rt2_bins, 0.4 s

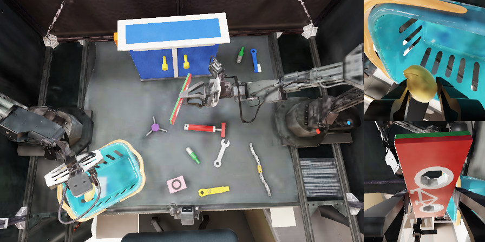R 46 4 220, -4 100 0, 0 0 -100, 49. L -203 319 143, -59 -3 -80, 48 -81 -32, 30. Camera -182 14 814, 25 -1 -97, -5 -100 -1

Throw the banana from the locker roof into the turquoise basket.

0 128 128 128 128 128 128 102 128 128 117 129 127 127 179
